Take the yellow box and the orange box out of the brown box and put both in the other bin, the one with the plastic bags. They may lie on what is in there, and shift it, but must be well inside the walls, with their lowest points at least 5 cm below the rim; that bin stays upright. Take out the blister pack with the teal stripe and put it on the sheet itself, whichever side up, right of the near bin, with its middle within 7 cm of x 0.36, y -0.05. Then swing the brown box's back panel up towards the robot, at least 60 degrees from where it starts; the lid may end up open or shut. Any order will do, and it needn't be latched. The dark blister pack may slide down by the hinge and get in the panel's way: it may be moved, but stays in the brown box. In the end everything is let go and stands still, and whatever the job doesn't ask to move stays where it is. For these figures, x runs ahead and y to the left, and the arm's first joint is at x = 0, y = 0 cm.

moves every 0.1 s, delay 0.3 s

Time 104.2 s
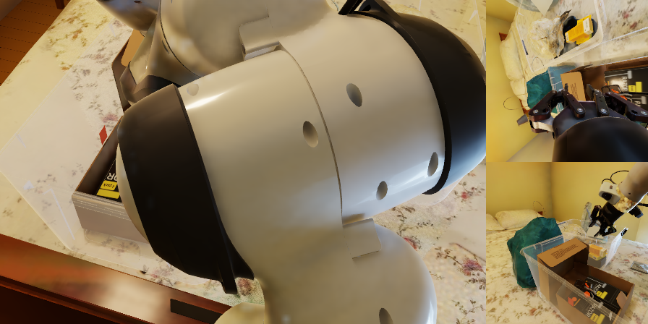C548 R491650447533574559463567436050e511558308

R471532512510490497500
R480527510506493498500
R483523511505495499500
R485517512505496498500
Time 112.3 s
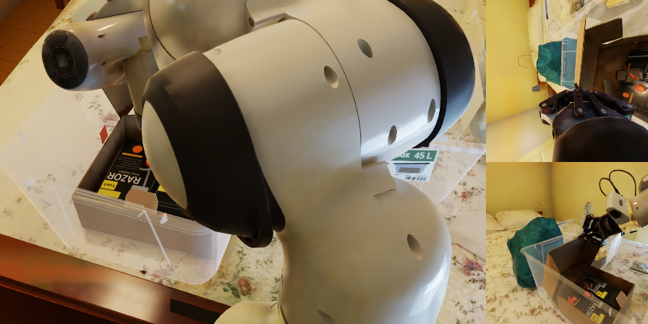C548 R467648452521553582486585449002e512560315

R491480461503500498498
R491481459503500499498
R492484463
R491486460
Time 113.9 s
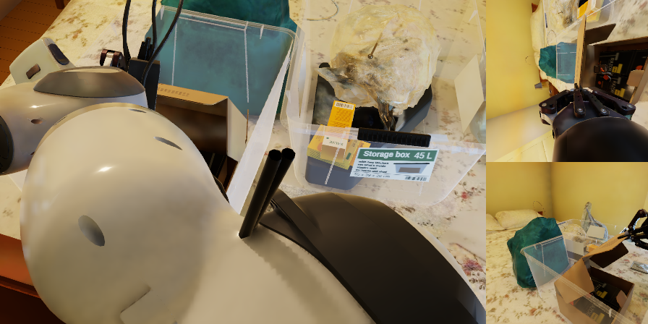C548 R458641416521551583486586451002e504564272

R496496489
R497495492
R498495495
R499495497
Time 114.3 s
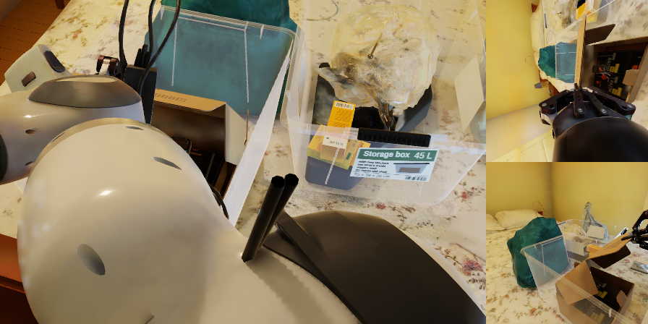C548 R457641413521551583486586451002e505565269

R499495499
R499496499
R499496499
R499496499
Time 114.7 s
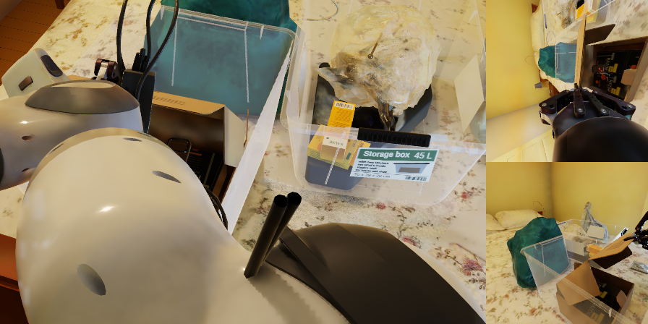C548 R457641411521551584486586451002e505566268

R499496499
R499496499
R499496499
R499496500
R499497501
R500497502
R500498503
R500498503
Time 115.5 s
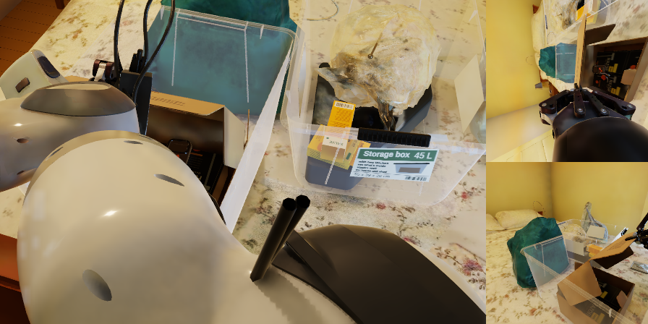C548 R457641410521551584487586451002e506565268

R499498503
R499498503
R499498503
R499498503
R499498503
R499498502
R499499502
hold
R499502501
R499502501
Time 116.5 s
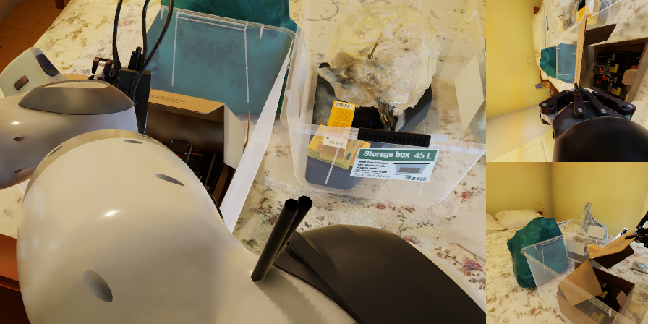C548 R457640411522550584487587452002e506565268

R499502501
R499502501499500499540
R499502501499500499540
R498503501499500500540
R496504500499499501540
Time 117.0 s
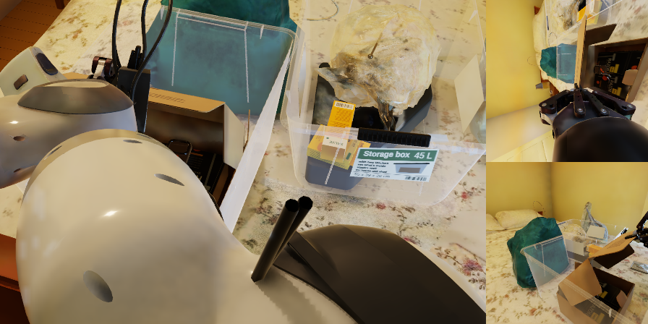C548 R457639411522550584487587452004e506565268

R495505500499499502534
R495505500499499502524
R495505500499499502515
R495505500499499502505
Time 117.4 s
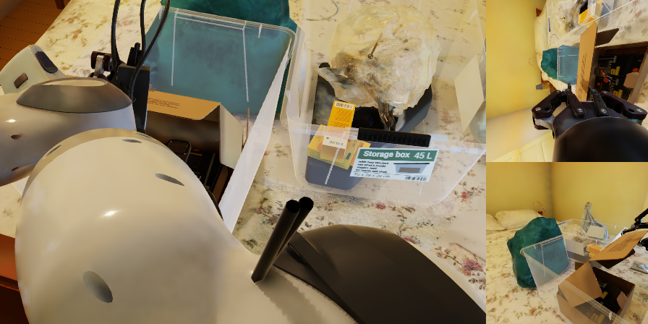C548 R458639411524549584489587452040e506565268

R495505500
R495505500
R495505500
R495505500
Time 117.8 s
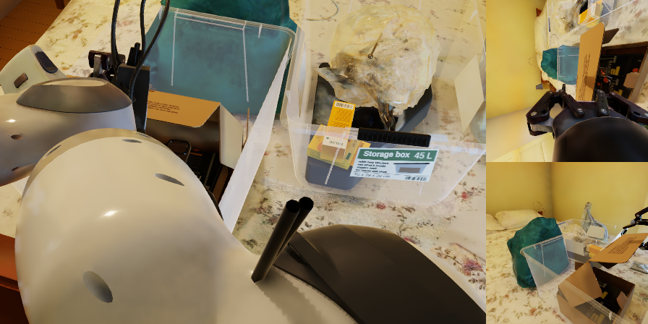C548 R458639411524549584489587452060e506565268

R495504500
R496502500
R497501500
R495496492
R492491483
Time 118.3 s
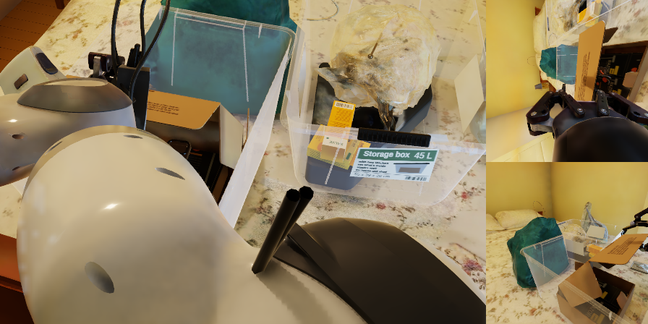C548 R457640411523550583489586451060e506565268

R492479478
R496466476
R501450479
R503439483503501498500
